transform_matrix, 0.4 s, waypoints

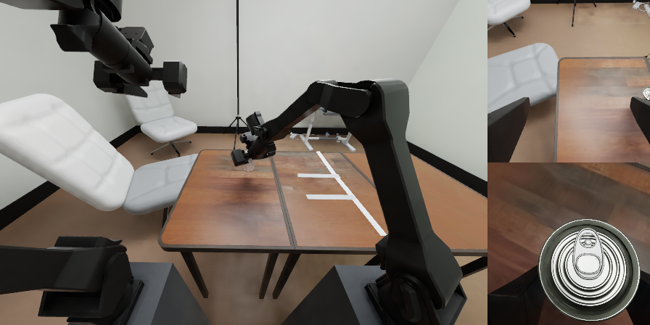R 484 2 115, 54 27 -80, 46 -89 1, 48. L 354 247 408, 78 -1 -63, -1 -100 0, 86. Camera -67 26 491, 81 0 -58, 1 -100 1
right matrix: 0.705 0.456 0.543 0.484 0.368 -0.890 0.268 0.002 0.606 0.011 -0.796 0.115; gripper: 0.048
left matrix: 0.628 -0.010 0.778 0.354 -0.003 -1.000 -0.011 0.247 0.779 0.004 -0.628 0.408; gripper: 0.086

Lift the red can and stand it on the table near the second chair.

right matrix: 0.589 0.668 0.455 0.420 0.534 -0.744 0.401 0.142 0.606 0.007 -0.795 0.107; gripper: 0.035
left matrix: 0.627 -0.010 0.779 0.354 -0.003 -1.000 -0.011 0.247 0.779 0.004 -0.627 0.409
